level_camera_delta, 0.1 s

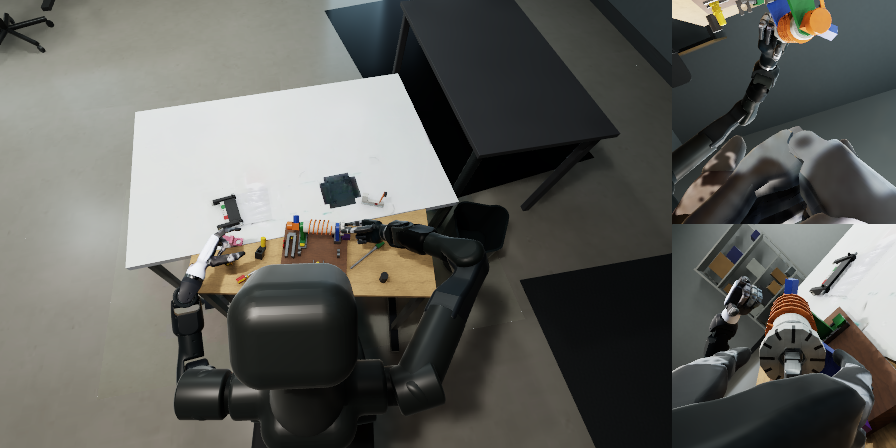R 42 1023 534, -100 -1 3, 1 73 69, 65, tips -23 94 167, -25 178 179, -27 98 112, -46 102 113, -63 103 107. L -288 966 448, 98 -13 14, -17 -33 93, 66, tips 47 96 160, 49 182 162, 42 111 103, 62 113 95, 77 117 89. Camera 1125, 1 88 47, 100 -2 0

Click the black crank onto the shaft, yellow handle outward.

R506496500500500500506t500501500i500500500 L500500500500500500505t500500500i500499500r500500500
